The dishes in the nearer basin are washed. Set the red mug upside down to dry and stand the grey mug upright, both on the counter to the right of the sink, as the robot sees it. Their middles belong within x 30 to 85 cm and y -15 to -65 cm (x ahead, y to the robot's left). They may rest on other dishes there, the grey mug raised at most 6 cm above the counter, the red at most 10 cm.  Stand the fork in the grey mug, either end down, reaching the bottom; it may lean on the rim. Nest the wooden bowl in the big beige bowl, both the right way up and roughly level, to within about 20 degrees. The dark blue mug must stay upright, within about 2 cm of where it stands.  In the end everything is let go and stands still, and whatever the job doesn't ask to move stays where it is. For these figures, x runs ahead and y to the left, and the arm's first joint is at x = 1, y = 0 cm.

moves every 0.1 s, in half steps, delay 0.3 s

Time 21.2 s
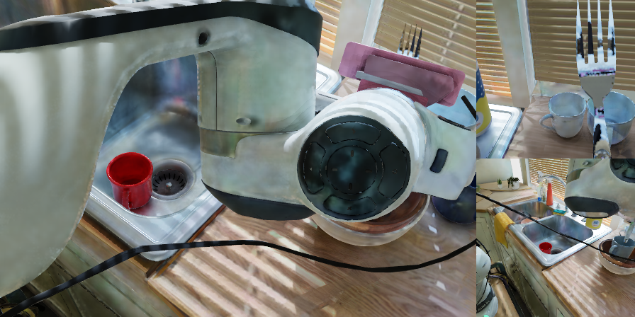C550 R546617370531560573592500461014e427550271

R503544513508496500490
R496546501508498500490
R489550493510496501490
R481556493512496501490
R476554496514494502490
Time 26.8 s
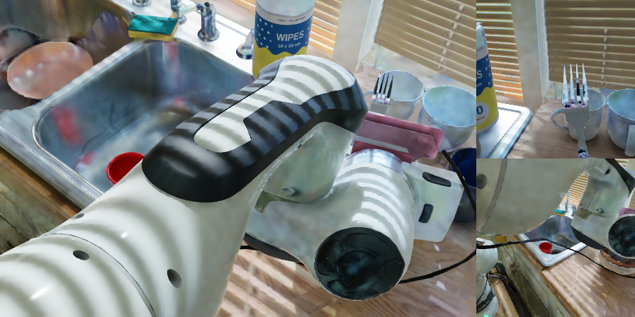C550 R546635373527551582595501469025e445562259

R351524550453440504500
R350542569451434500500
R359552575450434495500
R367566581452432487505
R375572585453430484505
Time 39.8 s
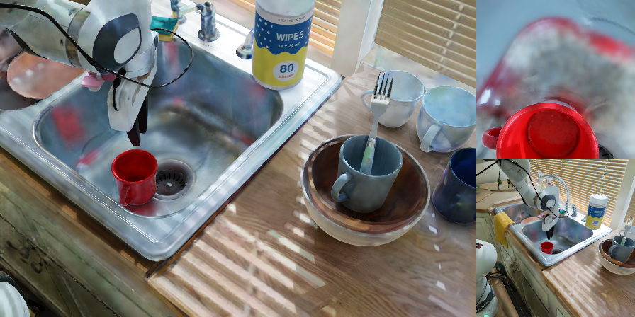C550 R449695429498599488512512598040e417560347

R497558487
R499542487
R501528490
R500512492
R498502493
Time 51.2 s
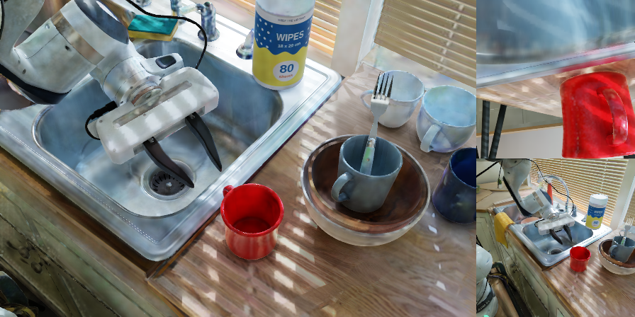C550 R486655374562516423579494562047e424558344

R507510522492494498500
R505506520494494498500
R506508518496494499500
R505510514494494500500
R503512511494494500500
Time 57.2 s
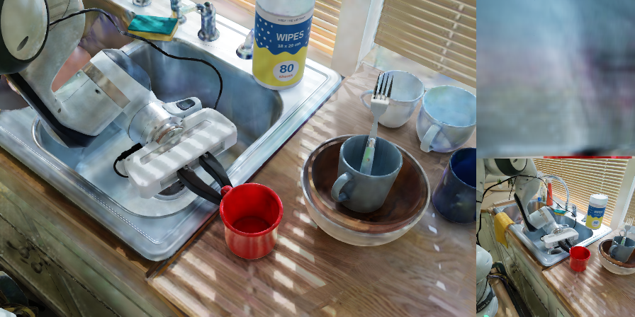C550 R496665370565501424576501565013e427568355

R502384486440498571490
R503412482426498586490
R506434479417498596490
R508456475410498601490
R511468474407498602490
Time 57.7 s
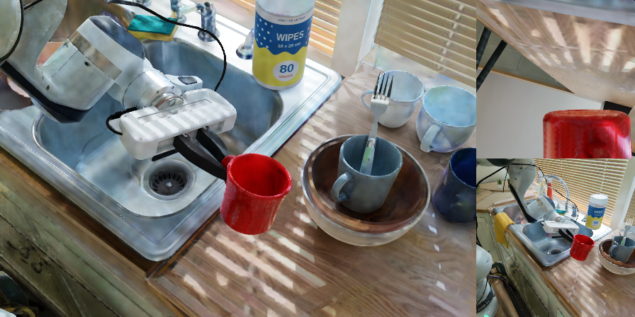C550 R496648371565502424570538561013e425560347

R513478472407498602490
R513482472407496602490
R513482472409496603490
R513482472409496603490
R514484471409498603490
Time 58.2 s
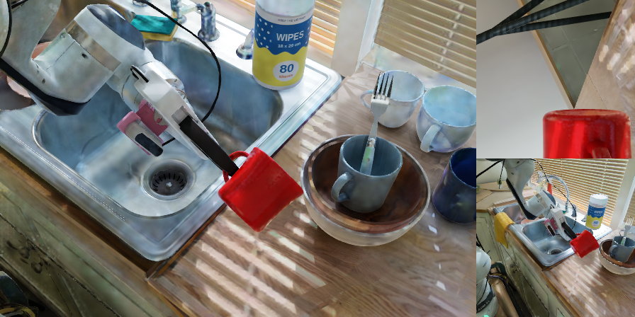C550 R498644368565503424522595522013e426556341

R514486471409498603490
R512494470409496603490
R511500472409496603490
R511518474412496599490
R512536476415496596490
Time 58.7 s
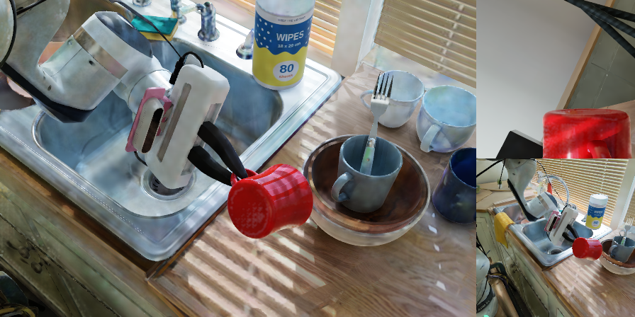C550 R500645364565504424456584467012e428556340

R511560482430496579490
R511580488442498564490
R510586494461498539490
R508586500474500522490
R509568504483500510490
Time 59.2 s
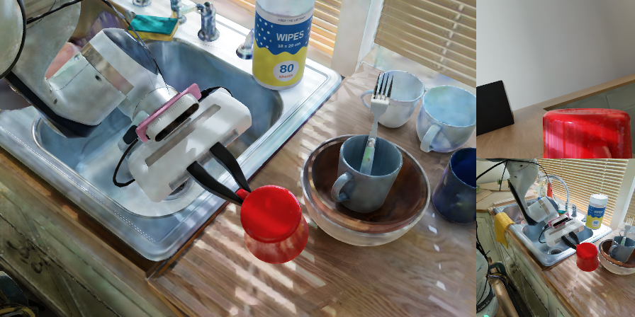C550 R501651359565505424425520437012e430557340

R510550511488502505490
R511528513493502502490
R511514513
R510510511
R510510511e518514509
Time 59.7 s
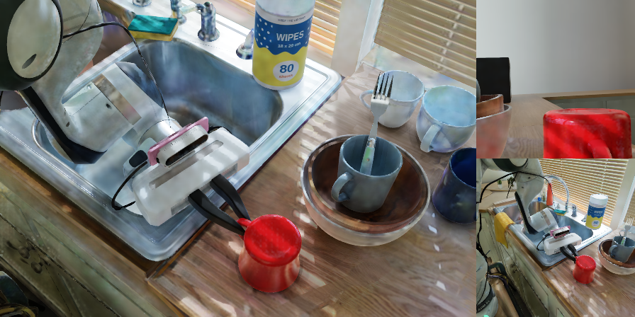C550 R501665357566504425425500434012e434563348

R510510511e518514509
R510510511
R508510510
R508510510
R504510507
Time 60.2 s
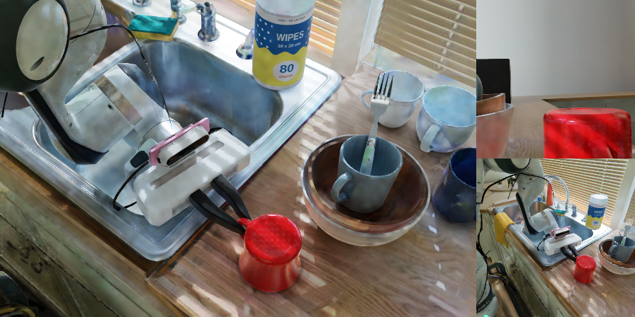C550 R502666357566504425425500434012e435564349

R503510505
R501508502
R499504502
R498502499
hold
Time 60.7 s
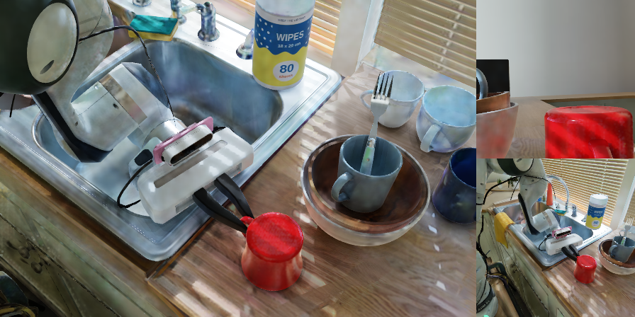C550 R503667358565503424424500435012e436565350

hold
R499502498502500501525
R499502498502500501525
R499498498500500500518
R497492495
R497492495
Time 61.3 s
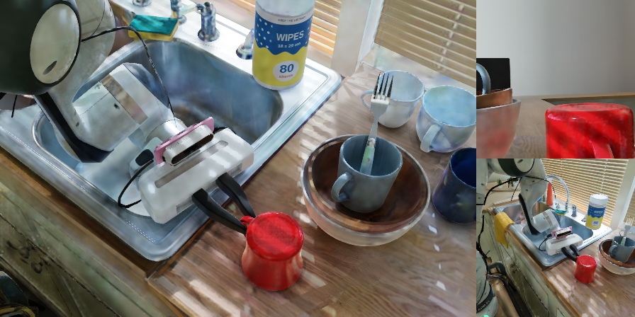C550 R503668359565504424424500435026e436566350

R497492495
R497492495
R494490498
R491490504
R478482519501500498515
R467472533501500498515
R454456550503502495522
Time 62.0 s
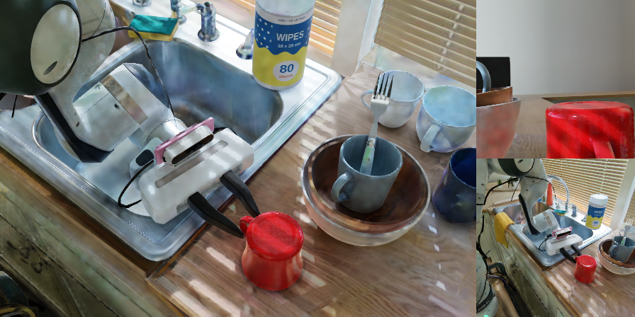C550 R503668359565504424424500435036e436566350

R444442558506502493515
R444432558510504492519
R445428552512504493513
R457438536510504494510
R469452523509504496500e490482481
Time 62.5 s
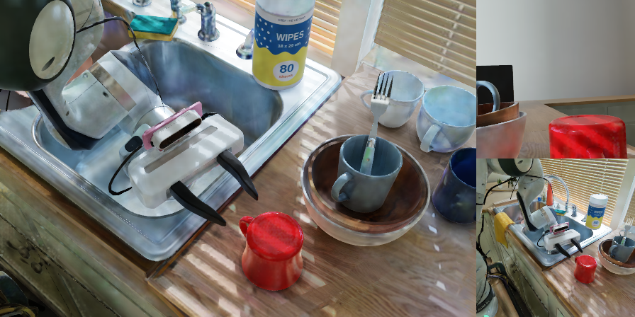C550 R498662365566501425425502434068e434566351

R479470509506504500500e498486485
R485484500504504501500
R493492496504504501500
R495494495504504501500
R493494494504504501500
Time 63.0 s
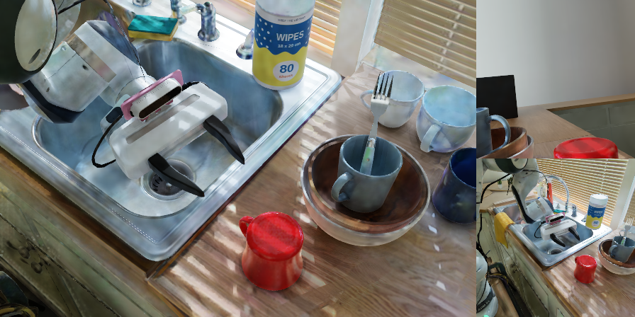C550 R492654372567501425426507434080e431563349

R493494496
R493494496
R494494498
R496496499
hold
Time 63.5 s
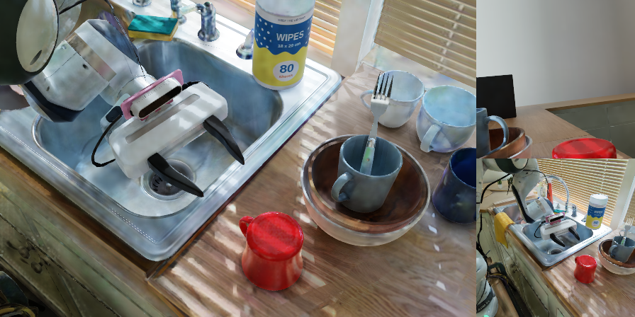C550 R492653372566502425425507434080e432563349

hold
hold
hold
hold
hold
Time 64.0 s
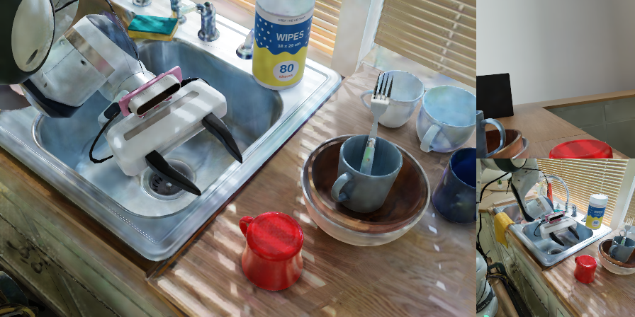C550 R491652372565503424424508435080e431562348

hold
hold
hold
hold
hold
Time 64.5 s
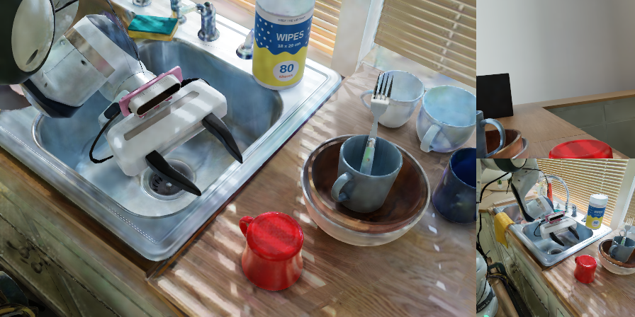C550 R491652372565503424424508435080e431562348

hold
hold
hold
hold
hold
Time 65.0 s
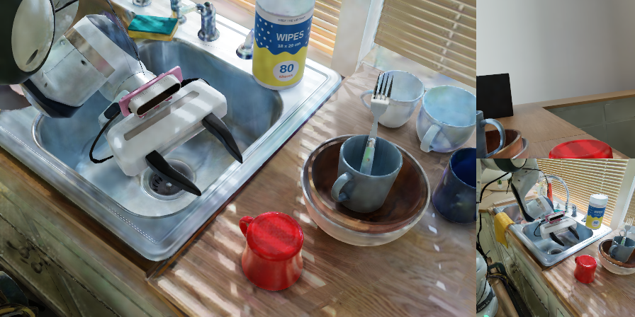C550 R491652372565503424424508435080e431562348

done
